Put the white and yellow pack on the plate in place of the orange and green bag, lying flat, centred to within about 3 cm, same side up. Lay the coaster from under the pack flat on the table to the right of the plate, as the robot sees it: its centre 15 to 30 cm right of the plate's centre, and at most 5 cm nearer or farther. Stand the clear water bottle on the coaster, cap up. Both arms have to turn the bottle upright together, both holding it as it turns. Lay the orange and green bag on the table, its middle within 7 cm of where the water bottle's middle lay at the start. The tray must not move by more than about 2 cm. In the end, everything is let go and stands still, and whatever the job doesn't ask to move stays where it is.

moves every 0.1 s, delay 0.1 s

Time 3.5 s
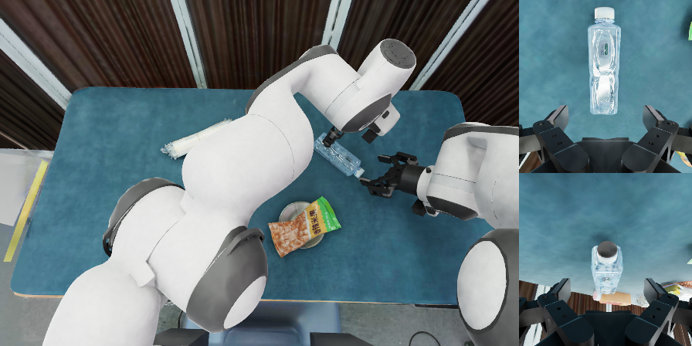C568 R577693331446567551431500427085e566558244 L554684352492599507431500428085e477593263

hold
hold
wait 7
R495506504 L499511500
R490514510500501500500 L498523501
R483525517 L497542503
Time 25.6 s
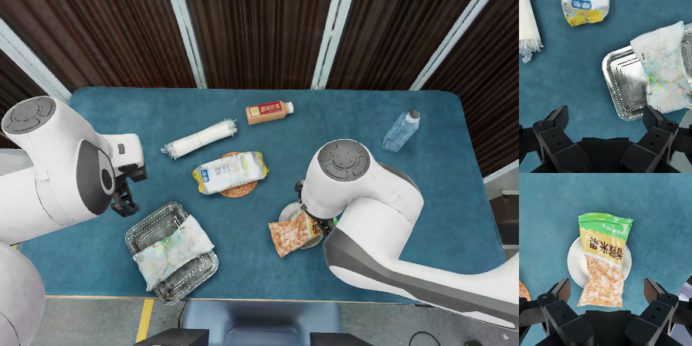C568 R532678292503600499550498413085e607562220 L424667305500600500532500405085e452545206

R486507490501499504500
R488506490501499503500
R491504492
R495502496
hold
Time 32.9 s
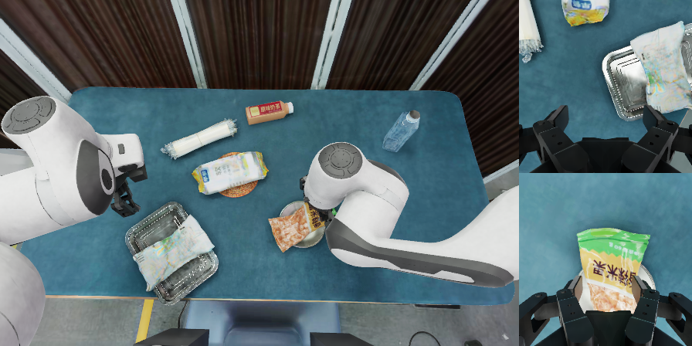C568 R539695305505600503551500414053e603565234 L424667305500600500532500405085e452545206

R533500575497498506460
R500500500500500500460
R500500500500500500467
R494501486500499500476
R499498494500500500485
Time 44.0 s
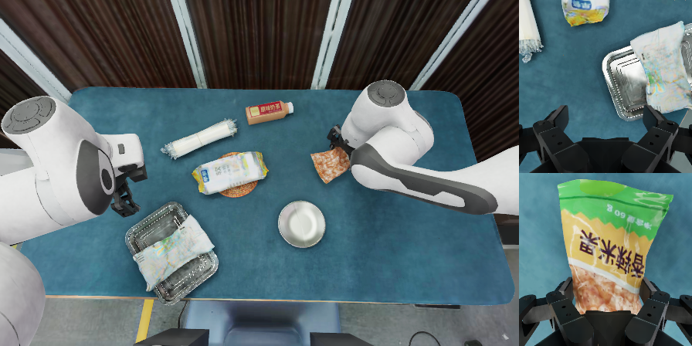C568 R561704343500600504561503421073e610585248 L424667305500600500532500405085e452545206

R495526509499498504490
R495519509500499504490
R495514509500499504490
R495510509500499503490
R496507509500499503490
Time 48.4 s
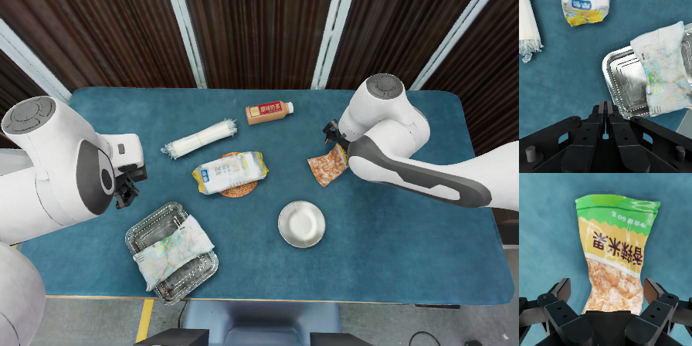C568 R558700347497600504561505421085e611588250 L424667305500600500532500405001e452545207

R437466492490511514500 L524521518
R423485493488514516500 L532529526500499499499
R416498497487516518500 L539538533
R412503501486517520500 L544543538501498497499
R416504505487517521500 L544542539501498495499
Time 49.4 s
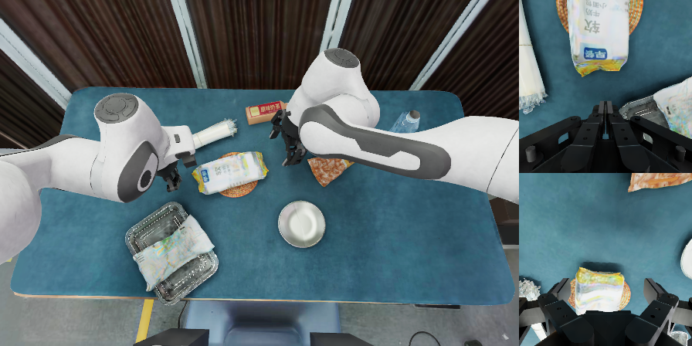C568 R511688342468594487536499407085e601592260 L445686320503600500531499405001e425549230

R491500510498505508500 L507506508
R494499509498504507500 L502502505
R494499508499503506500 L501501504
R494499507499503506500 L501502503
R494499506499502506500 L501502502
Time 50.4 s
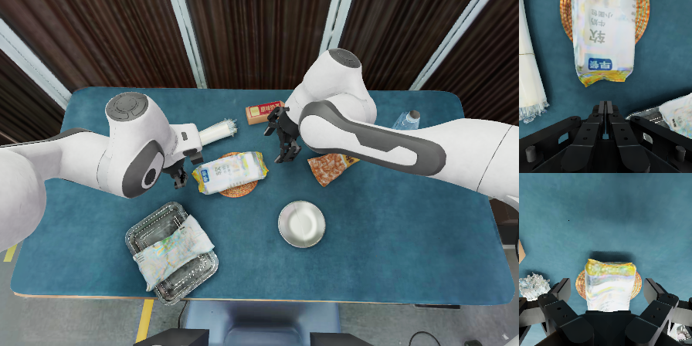C568 R507689344460590486530499405085e602598262 L447688323503600501532500405001e422551235

R502499499
R502499498
R502500498
R502501498
R502501498
R502501498
R503511496500499498461 L500510500
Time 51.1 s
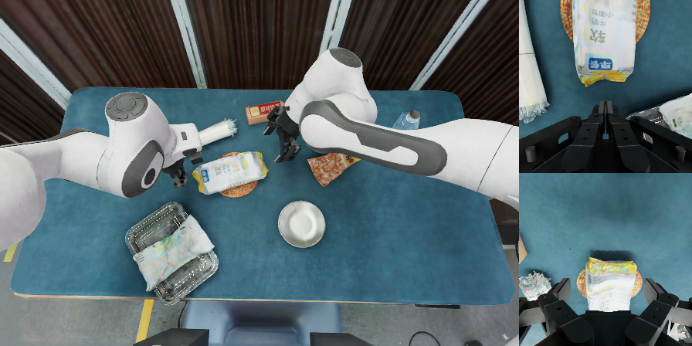C568 R507688345459590486530499405085e602598262 L447688323503600501532500405001e422552235

R504520494501499498461 L501520501500501499499
R505532494501499498464 L502532501
R505541496501499498473 L503540500499501499499
R502542498501499499482 L504541500
R499540501501499500492 L505539501
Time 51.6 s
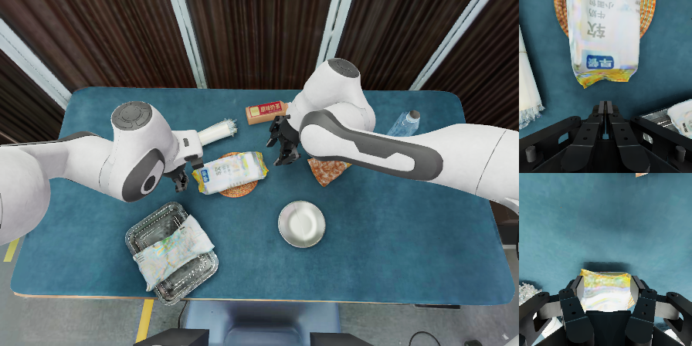C568 R510697342462591486531498405046e602599262 L446697322502600501530500405001e419556241

R496535503 L504531503
R495530504 L503525504
R496526506 L501520505
R496524507 L501518505
R494518508 L503512505
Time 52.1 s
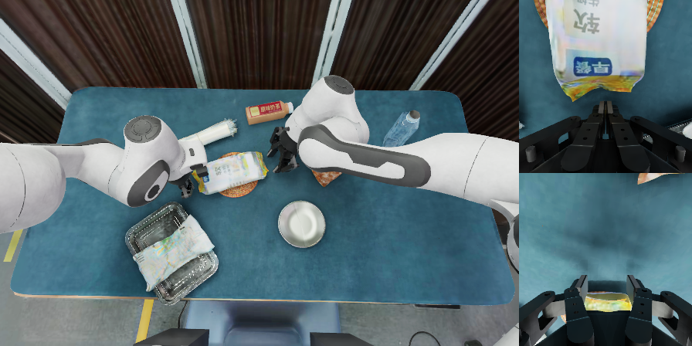C568 R509706341461591486531498405046e602604264 L447707322503600500530499405001e416561248

R492513508 L506506506
R490509507 L508502506
R489507507 L508499507
R489507507 L508498506
R489507506 L508499506
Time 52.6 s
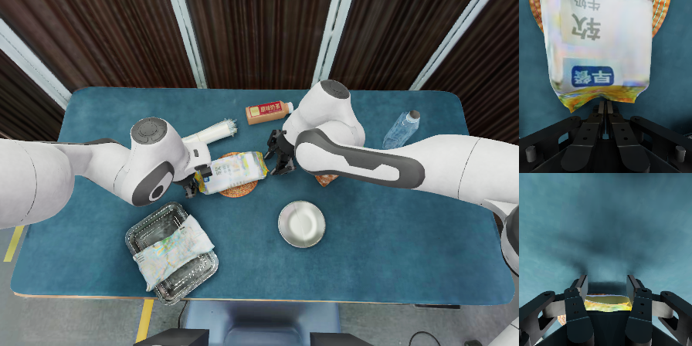C568 R507708340461591486532499405046e602605265 L449710323504600500530499405001e416563251

R489507506 L509499505
R487507505 L510499506
R485507504 L510499505
R483507503 L509499505
R484507503 L509499505
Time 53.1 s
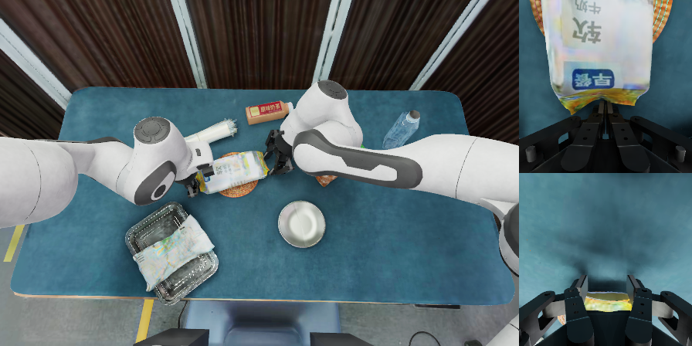C568 R506708340461591486533499405046e601605265 L450710323503600500530499405001e417563251

R485507503 L509499505
R485500503 L509492505
R485493503 L508485504
R485482502 L508474504
R486471500 L508464502
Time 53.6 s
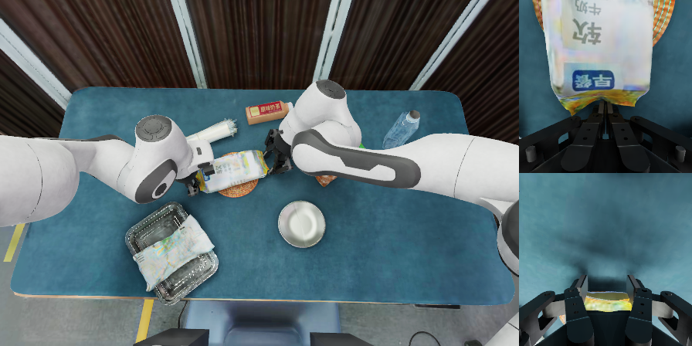C568 R506708341461591487532500405046e600605265 L450709324502600500531499405001e418563251

R489463499 L506457500
R491459496 L504454498
R492469493 L504464496
R492480490497500500500 L504475493
R492490488496500500500 L504486490
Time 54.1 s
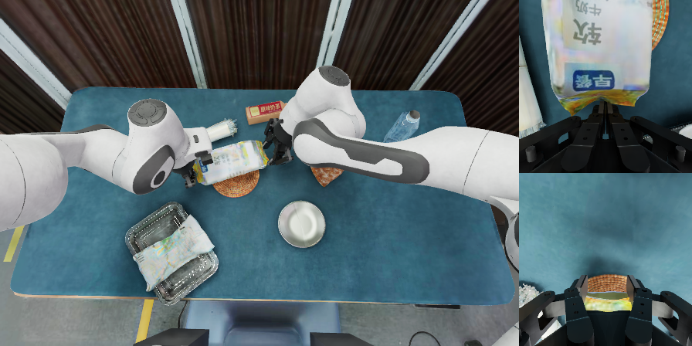C568 R505697344461592490531503405046e601601264 L450698327502600501532500405001e419558245

R492495486496500501500 L504492489
R492496486496499501500 L504494490
R491495487496499501500 L504494491
R491495490497499501500 L503493493
R492494491 L504493495
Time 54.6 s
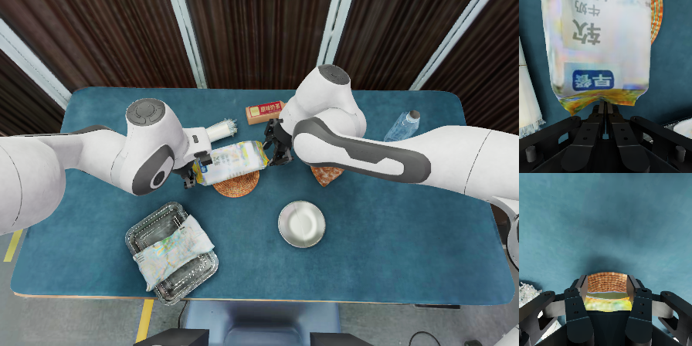C568 R505698343462592488531501405046e601601264 L450697325502600500531500405001e420557244

R492494493 L504494496
R493495494 L505495497
R494496494 L505496498
R494496495 L505497498
R494496495 L505497499
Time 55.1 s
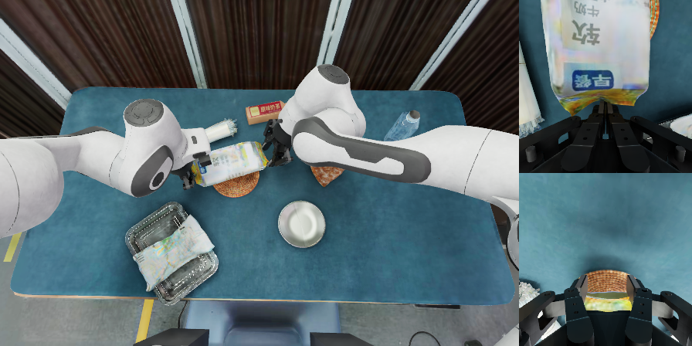C568 R505697342461591488531500405046e601600263 L450696325502600500531500405001e421556243

R494496495 L505497499
R494496495 L505497499
R494496495 L505497499
R494496495 L505497499
R494496495 L505497499
R494496495 L505497499
R494496495 L505497499
R499494489499501500500 L514495495
R503492482 L523494492501502499499
R516490472499503501500 L534492484501503499499
R525488464499504501500 L543489478501504499499
R537486455500505501500 L554488470501505499499
R544486448501506502500 L561488465502506499499
R549488443502507502500 L566490461502507500499
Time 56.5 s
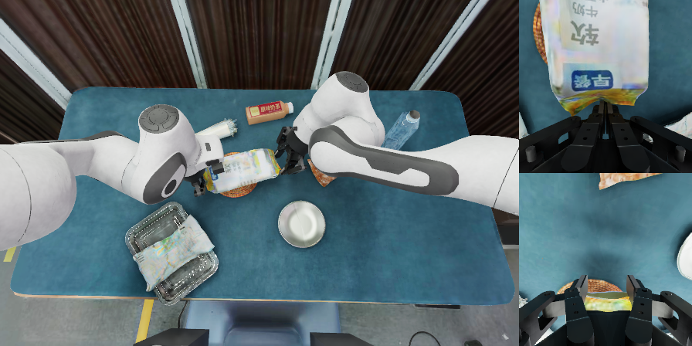C568 R516696334462592487527498404046e609596255 L461695318503600499526498403001e424554240

R551489441502507502500 L567492459503506500499
R551491441502507501500 L568495459503506499499
R550492442503507501500 L567496459503505499499
R549493444504506501500 L566497460502505499499
R548494445504506501500 L566497461502505498499
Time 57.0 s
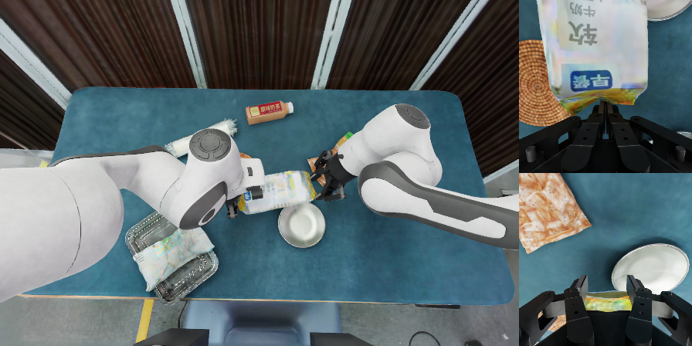C568 R540694314461591490517496401046e624587231 L484693304502600498516498401001e434551235

R544497450504505502500 L562501464502505498499
R540500455504504502500 L558504467502504498499
R524512469504502502500 L543516478502502498499
R511522482504501501500 L529527489502501497499
R498526494504499501500 L517532498502500497499
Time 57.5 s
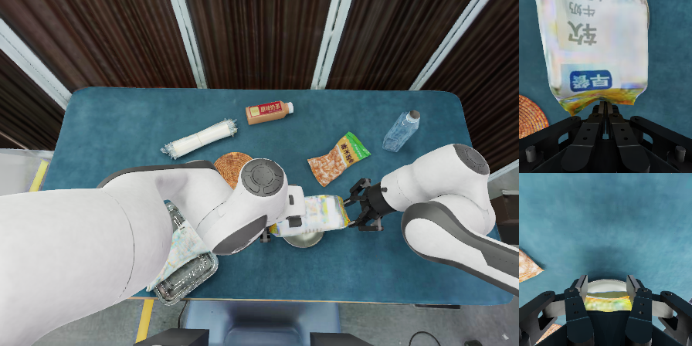C568 R559695297460591493509496400046e630583208 L502694290500600499508499400001e441551235

R492528500503498501500 L511534502500499496499
R490524504503498500500 L510531504500498496499
R491521505503498500500 L511526506500498496499
R493518507503499500500 L512522508501498497499
R494517507 L514519509501499497499
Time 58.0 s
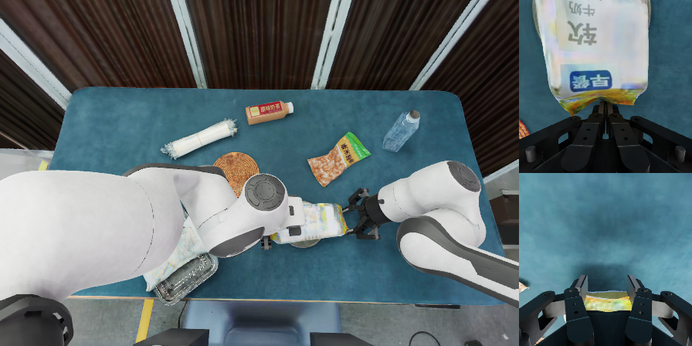C568 R560704294459591494509498400046e631585209 L502704288501600499508499400001e442555243

R495512507 L514514509501499497499
R494507507 L514509509501499497499
R501505507 L507506508501499497499
R507504507 L500504508502499497499
R513504507 L495501507502499497499
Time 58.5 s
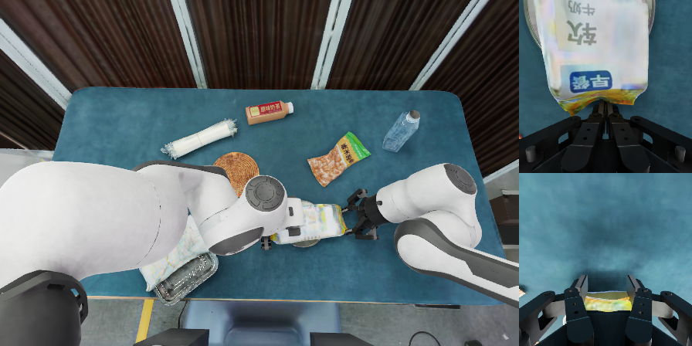C568 R560706295459591495509499400046e631586211 L503707288501600499508498400001e443557246

R519504507 L489498506502499497499
R520497506 L488486505
R521491506 L487473504
R519475505 L483452507
R516460506 L477435510
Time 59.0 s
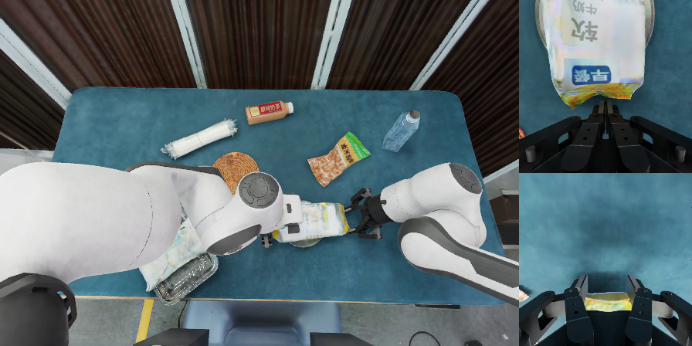C568 R563705295459591496508499400046e630585209 L504702290507600498509497400001e441555242

R503446511501498499500 L456441527503501504499
R491438515501498496500 L436455542504503506499
R469454524501499492500 L420478554503503507499
R454473532501500488500 L417493559500502505499
R445493538499501484500 L422502562498502502499
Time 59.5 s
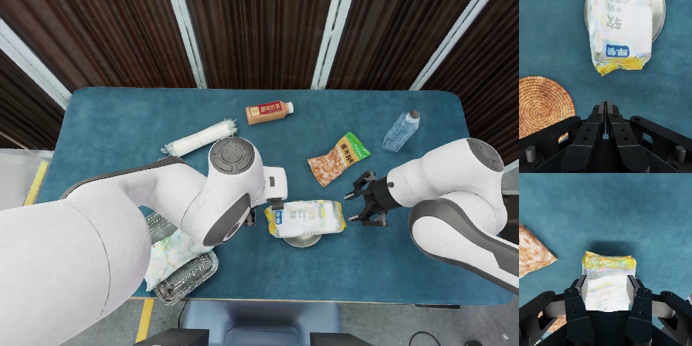C568 R554686301461592497509501400046e626580209 L488685304504600502507502400001e439548228

R440503546500502482500 L426506564497503501499
R443505555501503481500 L433509563497503500499
R447505561503503480500 L437510561497503499499
R450504564504504480500 L448511551497502499499
R451502566505504480500 L456510542497502500499
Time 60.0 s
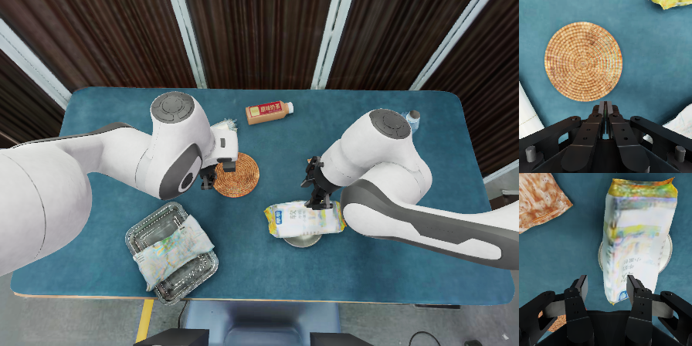C568 R525687312476597494508496400046e609573235 L464685326504600503505503400001e430551236

R454501564505504481500 L470509526497502501499
R457500561505503482500 L481508515497502501499
R467500555505503485500 L487506506497501502499
R477500549504503487500 L488505503498501502499
R494501538503503491500 L487504501498501502499
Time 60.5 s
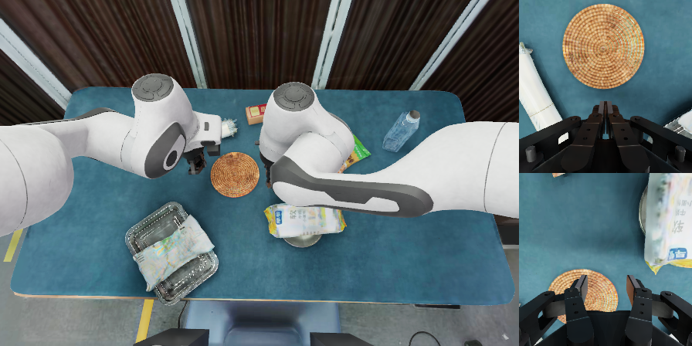C568 R504687325491600497506498400046e589573253 L460686332506600502504501400001e425555241

R506501530503502494500 L487504501498501502499
R513502523502502496500 L488504501
R515503519502502497500 L491504502
R513503517502502498500 L495503502
R511502516 L498502501
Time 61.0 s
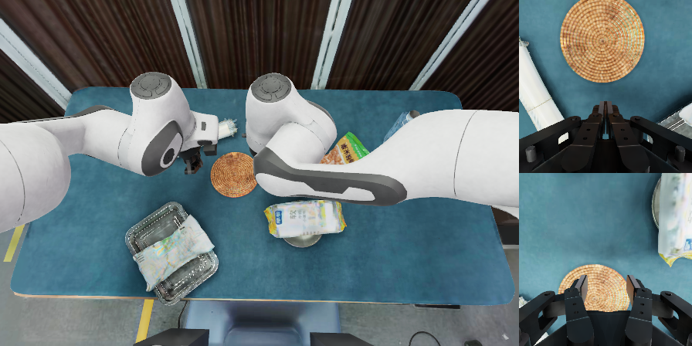C568 R502687330496600499505499400046e582574257 L456687332504600500503500400001e424555242

R508502514
R504501509
R501501505
hold
hold
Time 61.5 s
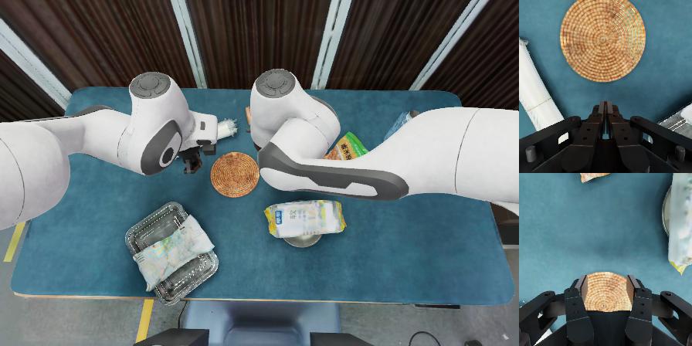C568 R504688333497600500504500400046e583575258 L456688332504600499503499400001e423556243

R499499499
R499499499
R499498499
hold
hold
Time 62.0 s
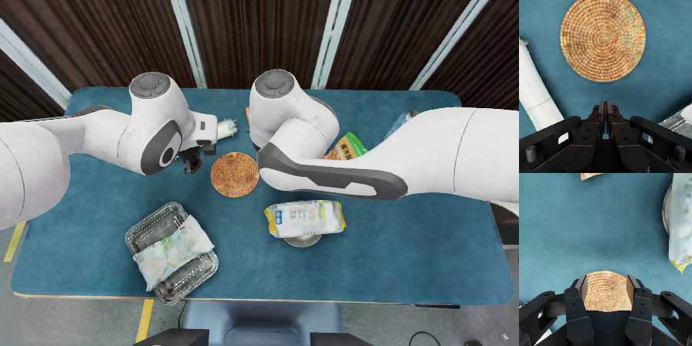C568 R503688333497600500504500400046e583576258 L456688332504600499503499400001e423556243

R501499500
R502499500
R502499499
R502511500500501499490 L501510502501501501535
R502523500500503499490 L501522505501503501535
R502538500500503499492 L502537506500503500531
R500549500 L504551507500501499523
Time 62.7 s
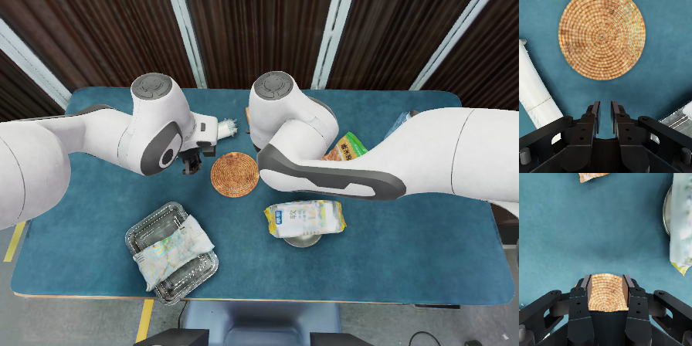C568 R505690333499600500502500400036e583576259 L455689332502600500500500400018e423557244

R496553501 L507557507500499498513
R494552502500501504500e507539523 L508558507500498497500
R493541503500501504500e510536519 L508547507500498498500
R492531504500501505500 L507535507
R492522505500501505500 L506524508
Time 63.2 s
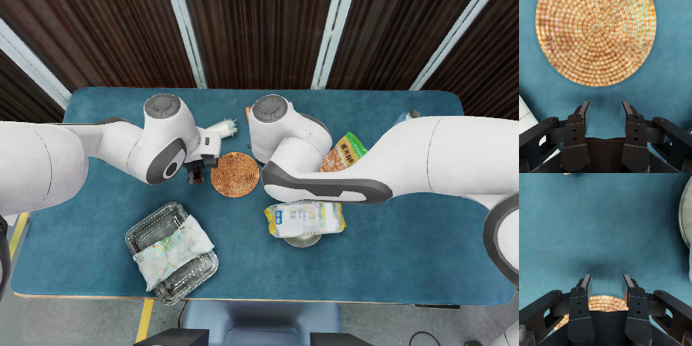C568 R506706332502600500501500400036e582584264 L455705332503600498498498400036e420564253

R494516505500500504500 L505517508502498499500
R494513505500500504500 L504515508502498499500
R494513504501500503500e508519506 L504515507502497500500
R494511503501500503500e507517506 L504514506502497500500
R494509502500500503500 L504512505502497500500
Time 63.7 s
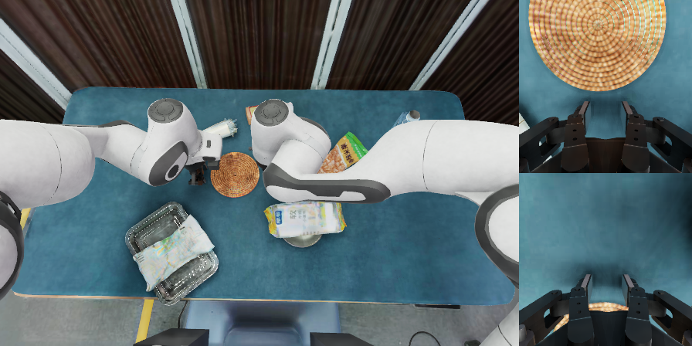C568 R506710333501600500501500400036e584589266 L456709333503600498498498400036e420567256

R500500500500500500500 L500500500500500500500
L500500500
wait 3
R498501500 L502501500
R496502500 L504502500
R494502501 L506502501
R493502501500500501500e503509503 L508502501500499500500
R492502500e505512504 L510502501
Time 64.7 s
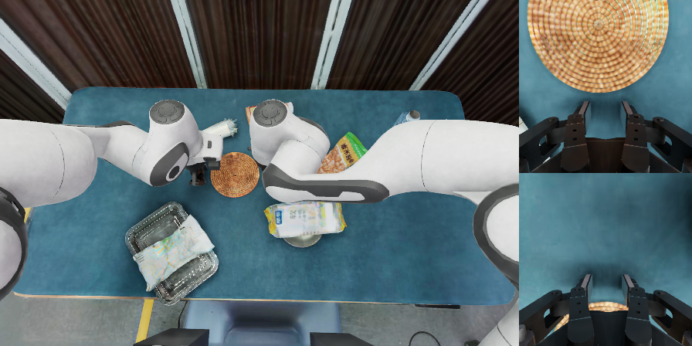C568 R505710333501600501501501400036e583589267 L456710333503600498498499400036e420568257

R492502500499501502500 L511502502
R490503500499501503500 L512502502501498500500
R489503501499501504500 L512503502501497500500
R489503501499501503500 L512503502501496500500
R489503501499500503500e510520505 L511503503501496499500
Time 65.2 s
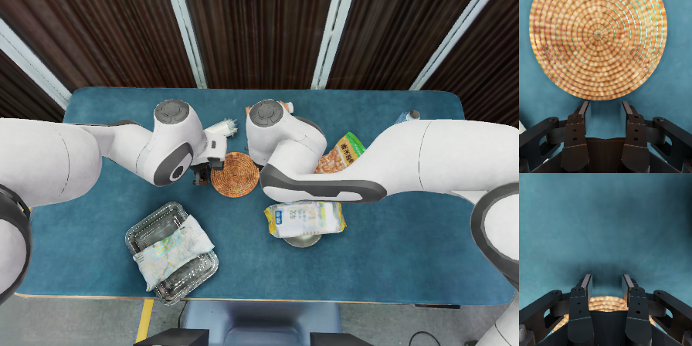C568 R503710334501600501500501400036e583590267 L459710333503600499497499400036e421568257

R489503501499500503500e511521505 L511503503501496499500
R488503501499500504500 L510503504501496499500
R488503501499501504500 L509504503501497499500
R490503501499501504500 L508504503501497499500
R491502501499501504500 L507504503500497499500
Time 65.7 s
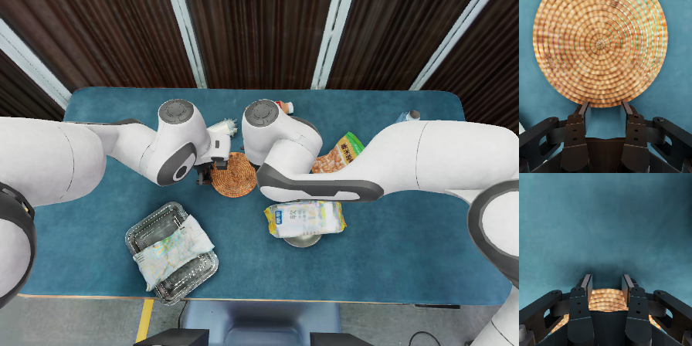C568 R500710334500600501500501400036e584593268 L461709333503600499497499400036e422568258

R490502500499501504500e511520504 L506504503500497499500
R491502500499501504500e511519504 L505504503500497499500
R492502500499500503500 L505505502500497499500
R494497500499500503500 L505499502
R496490500499500503500 L504493501
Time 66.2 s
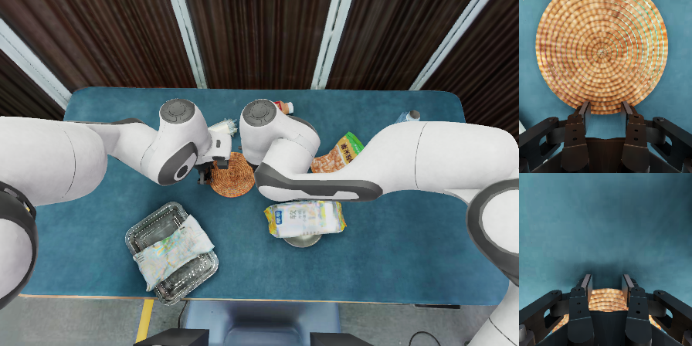C568 R499710334499600501500501400036e584595269 L461709333503600499498499400036e423567258

R496480500499500503500 L502482502
R497472499499500503500 L500473501
R501469498499500503500e517496492 L497466499
R505469496498500502500e517494490 L492462496
R505478495 L490470494
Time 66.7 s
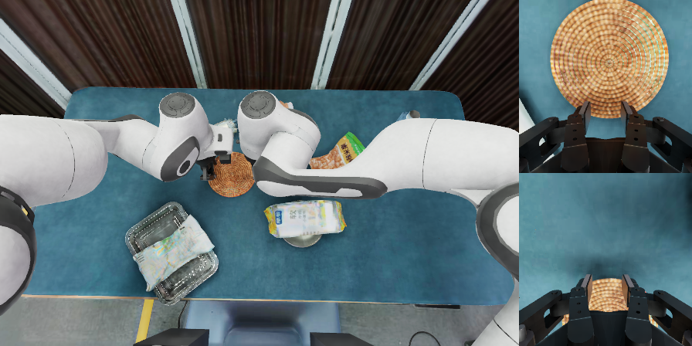C568 R498703336499600502499502400036e586594268 L464704336505600500502500400036e423566256

R504487492498500502500 L489480492
R502495491498499502500 L491490490
R501498490498499502500 L494496488
R501498490498499502500 L495498490
R501498490498499502500 L497497494
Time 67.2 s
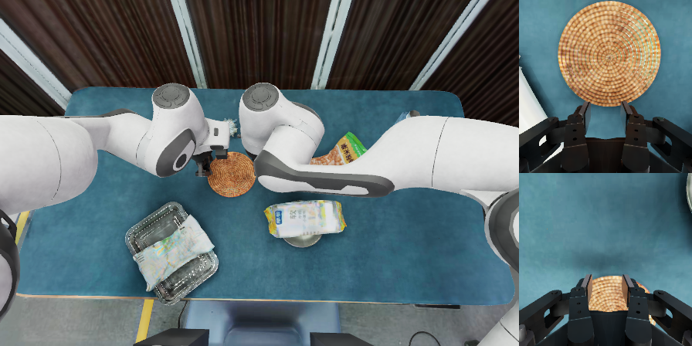C568 R499699336498600502498502400036e588593267 L462699335504600500501500400036e424562252

R501497492498499502500 L499497497
R501497495 L500497500
R501498498 L501498501
hold
hold
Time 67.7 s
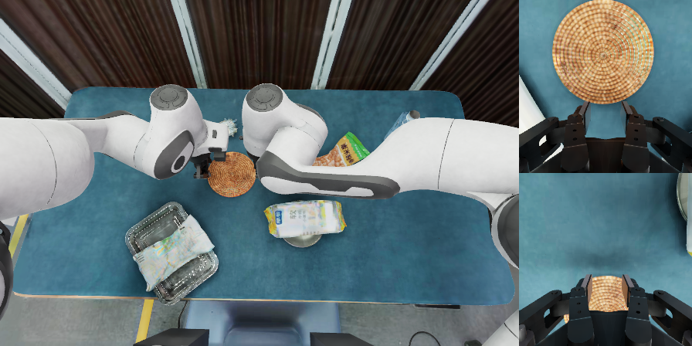C568 R499699334497600500499500400036e590593266 L461698334504600499500499400036e423561251

hold
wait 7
R501507501 L495505501
R503514501 L490509502
R504522502 L484514502
R504528502 L481518502
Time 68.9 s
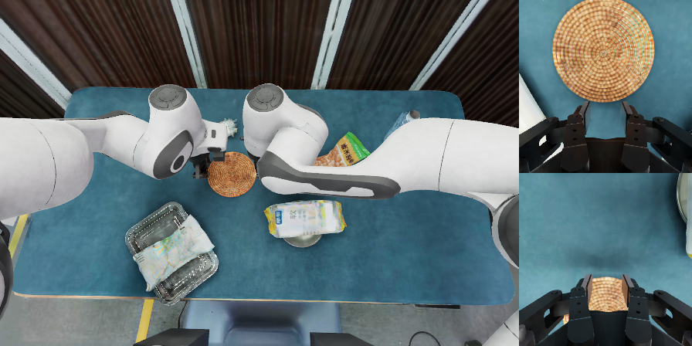C568 R500699334497600499499499400036e590593266 L460698334503600499500499400036e423562251

R502529503 L484522503
R500528504 L488525504
R498521504 L494525505
R497514506 L498524506503502500500
R497511507 L501520506503502500500
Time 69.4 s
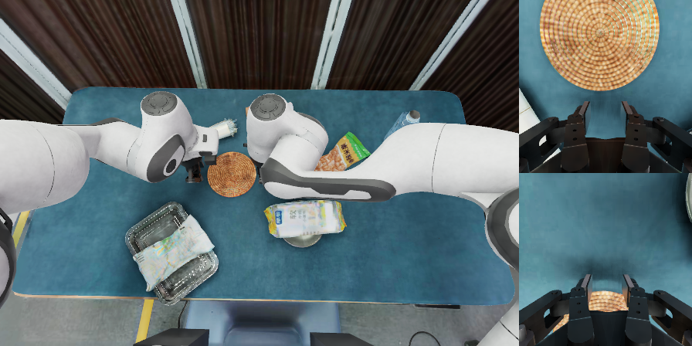C568 R501707332497600498499498400036e589596267 L454705332504600497502497400036e421564253

R497510508e503515505 L503516507503502500500
R498511508e503517505 L503512508503501500500
R498513507 L502510509503501501500
R497513507 L502510510503501501500
R498513507 L502511510503500501500
